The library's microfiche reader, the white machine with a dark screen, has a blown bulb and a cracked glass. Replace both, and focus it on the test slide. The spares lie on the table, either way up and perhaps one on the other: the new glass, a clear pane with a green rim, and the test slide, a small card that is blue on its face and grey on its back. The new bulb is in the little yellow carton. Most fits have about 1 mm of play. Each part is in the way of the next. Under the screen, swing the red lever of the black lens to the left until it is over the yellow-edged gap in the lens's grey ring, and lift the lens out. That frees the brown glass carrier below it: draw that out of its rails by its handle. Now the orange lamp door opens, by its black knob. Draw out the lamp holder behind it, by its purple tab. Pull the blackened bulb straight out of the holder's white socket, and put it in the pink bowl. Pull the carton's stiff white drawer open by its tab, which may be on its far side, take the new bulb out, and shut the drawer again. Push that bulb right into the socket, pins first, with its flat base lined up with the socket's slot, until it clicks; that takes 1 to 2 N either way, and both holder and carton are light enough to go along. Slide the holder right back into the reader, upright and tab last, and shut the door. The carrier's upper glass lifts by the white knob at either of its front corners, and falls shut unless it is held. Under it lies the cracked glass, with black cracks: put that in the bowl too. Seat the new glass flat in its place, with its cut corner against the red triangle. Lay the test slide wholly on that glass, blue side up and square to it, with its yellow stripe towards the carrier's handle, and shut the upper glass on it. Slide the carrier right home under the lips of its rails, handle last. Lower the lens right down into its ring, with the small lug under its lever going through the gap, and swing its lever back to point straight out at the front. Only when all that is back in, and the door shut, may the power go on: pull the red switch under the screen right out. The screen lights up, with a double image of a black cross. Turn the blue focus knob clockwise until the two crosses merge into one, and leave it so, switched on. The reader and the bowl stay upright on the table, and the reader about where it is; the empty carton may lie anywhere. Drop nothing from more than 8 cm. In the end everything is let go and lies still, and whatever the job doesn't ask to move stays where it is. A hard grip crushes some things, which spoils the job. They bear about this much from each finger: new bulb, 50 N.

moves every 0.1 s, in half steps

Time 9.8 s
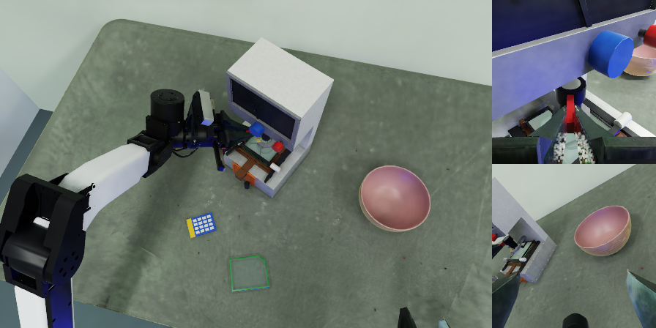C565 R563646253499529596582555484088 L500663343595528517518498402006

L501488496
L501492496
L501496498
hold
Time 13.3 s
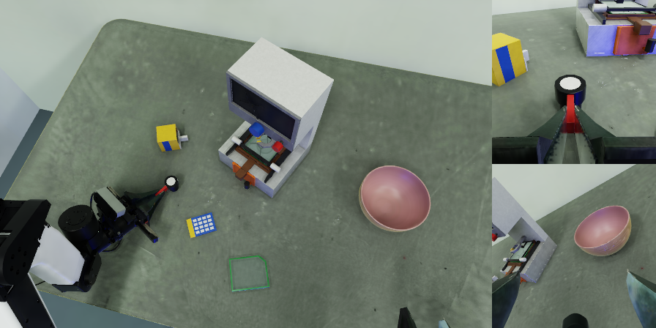C565 R563646253499529596582555484088 L448688319567527569572498431006

L500504500500500500519
L500502498500500500519
L500502498498500500513
hold
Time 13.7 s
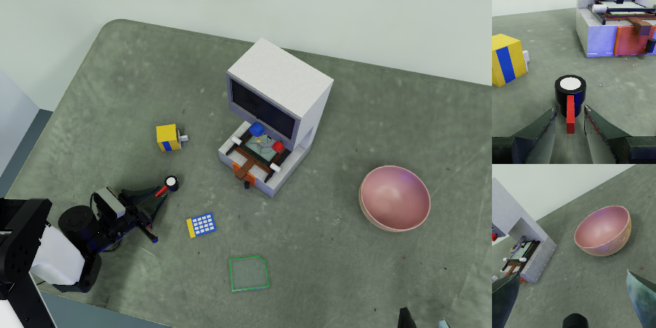C565 R563646253499529596582555484088 L448688319567527569572499431023

L483486480
L466468463
L504450472497500503511
L549444488493498506511
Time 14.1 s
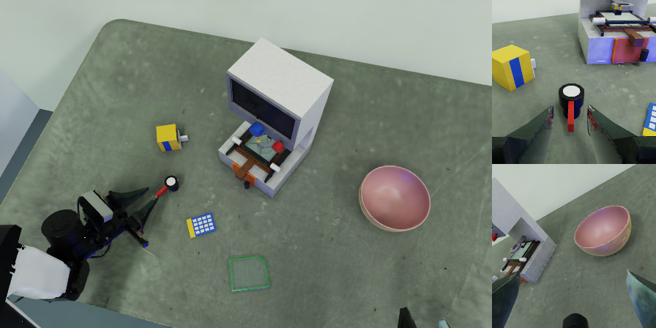C565 R563646253499529596582555484088 L447679315566527570573499432031

L585462504489496507505
L598484515485492508500
L600496523485488508500
L601498525490488509500
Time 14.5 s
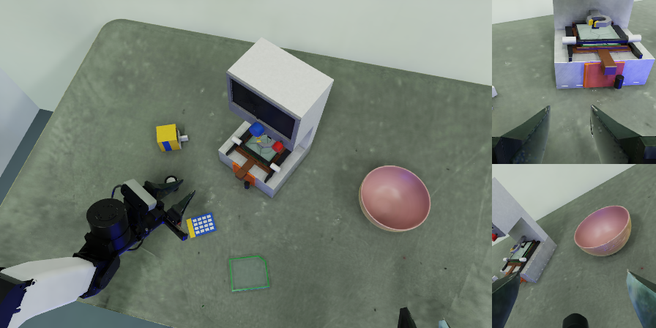C565 R563646253499529596582555484088 L468674317563534569574499433034

L601502525490490509500
L599504525490490509500
L583502521491490506500
L568500516493492506500
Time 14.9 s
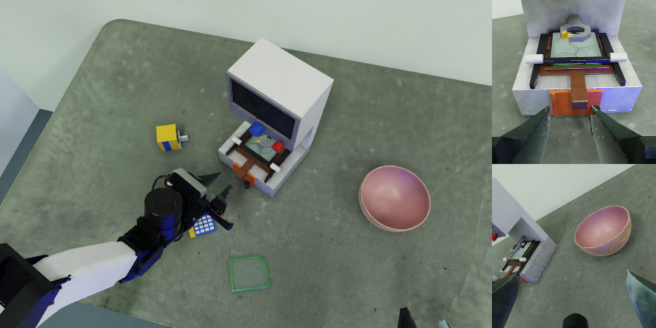C565 R563646253499529596582555484088 L487674321559540570577499436034

L535502510495494503500
L511502503
hold
hold
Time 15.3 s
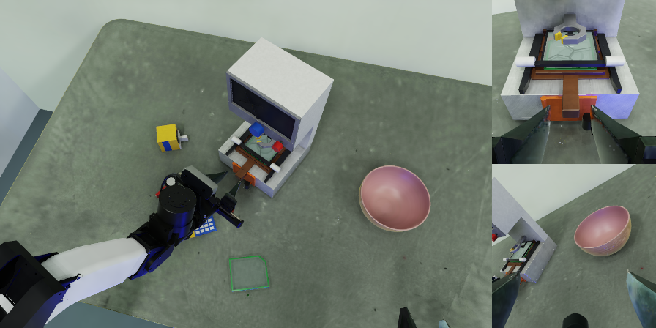C565 R563646253499529596582555484088 L489675322557542571578499438034

hold
hold
hold
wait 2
L507512511
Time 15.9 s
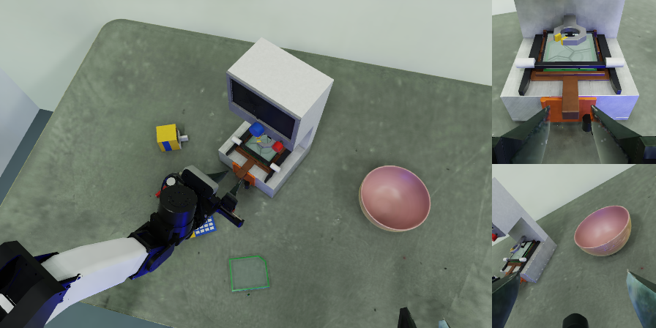C565 R563646253499529596582555484088 L490675322557543571578499438034

L515526521
L515526521
L513516519
L513512519
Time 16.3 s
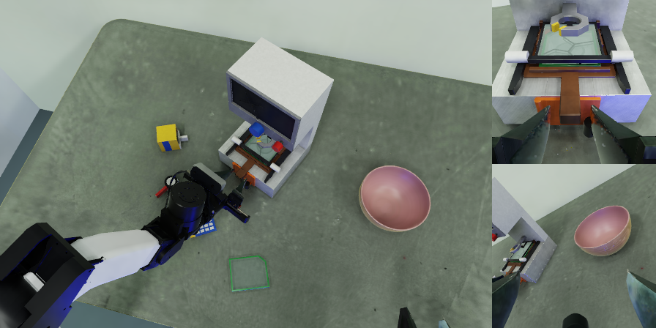C565 R563646253499529596582555484088 L493680326556543570578499438034

L511514518
L505508511
L501500506
L500494502
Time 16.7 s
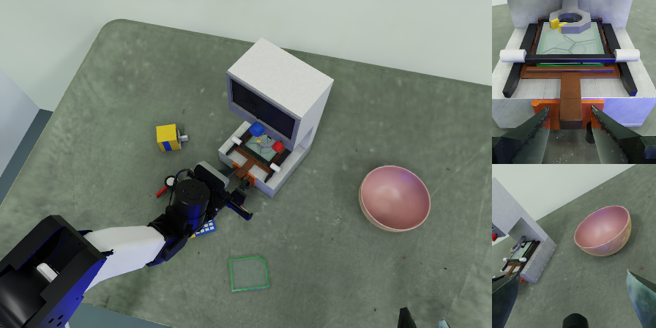C565 R563646253499529596582555484088 L494682327556543570578499438034

L500496502
hold
hold
L500498500502498500466
L500498500500498500466
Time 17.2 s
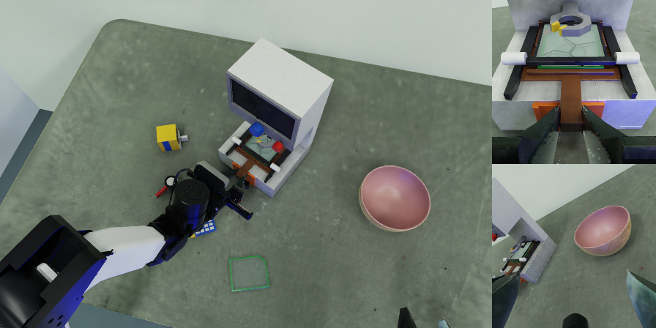C565 R563646253499529596582555484088 L494681328556542571578499438018

L500500500500500500482
L498502500500500500483
L498500500500500500483
L500500500500500500483
L479500474
L461498450
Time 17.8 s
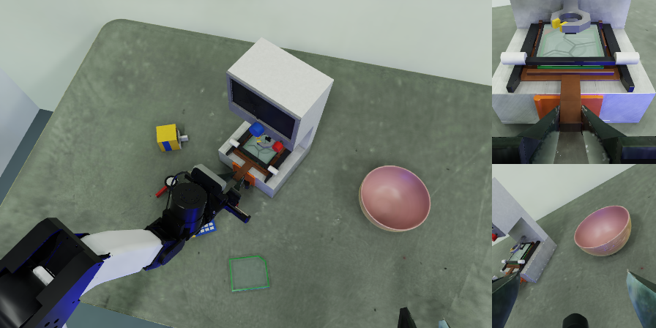C565 R563646253499529596582555484088 L491681324556542571579499438018

L452498438498500500490
L452496440
L452496440498500500490
L452494440
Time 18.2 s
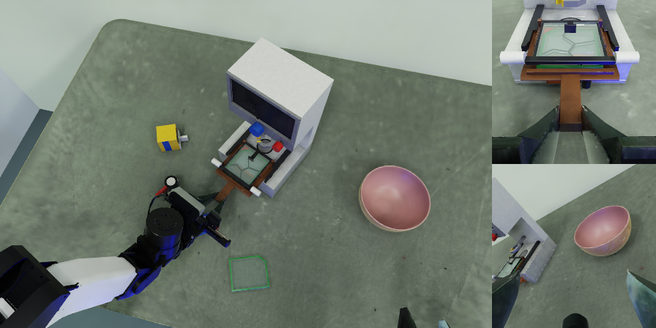C565 R563646253499529596582555484088 L481681312556544570579499438018

L450484438
L449476436
L449470436
L452466438
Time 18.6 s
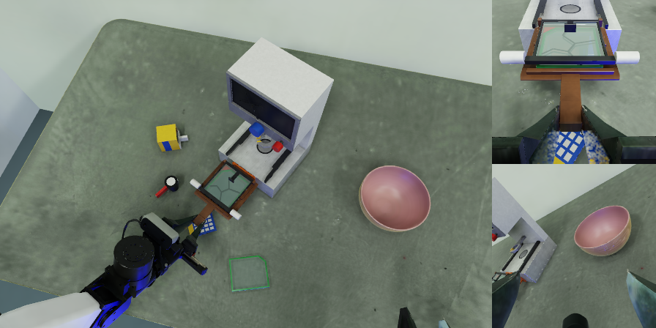C565 R563646253499529596582555484088 L471678298556545570578499438018

L483474438
L513486437502502500490
L550496443
L575502453501502498490
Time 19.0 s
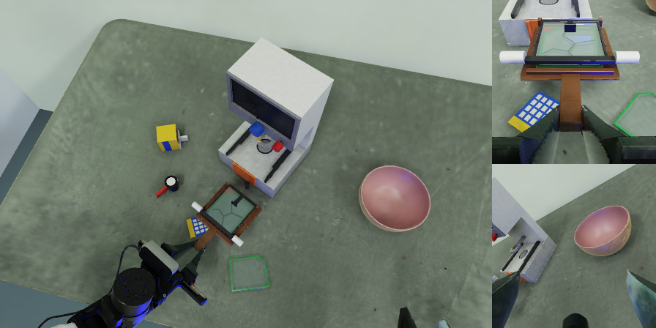C565 R563646253499529596582555484088 L475679285557548567576500435018

L583500461503500497490
L587488466504498493490
L588488464504498491490
L587494462502498493490
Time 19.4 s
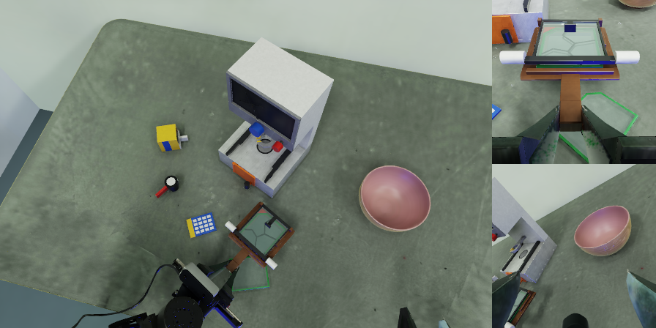C565 R563646253499529596582555484088 L492682276558549565574501433018

L585498461502498493490
L585500461502498493490
L583502459
L585500459501498496490
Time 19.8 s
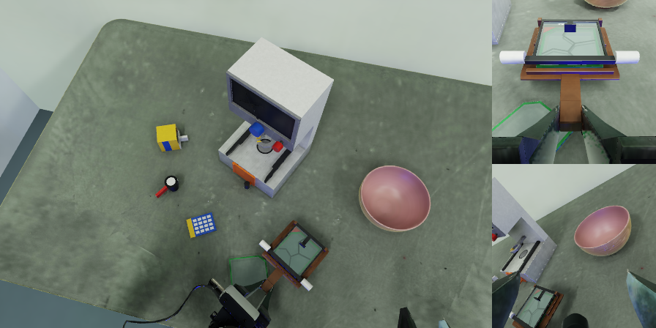C565 R563646253499529596582555484088 L509684266560548564572500431018

L579502462
L575504461501498498490
L559510471502498500490
L546512478
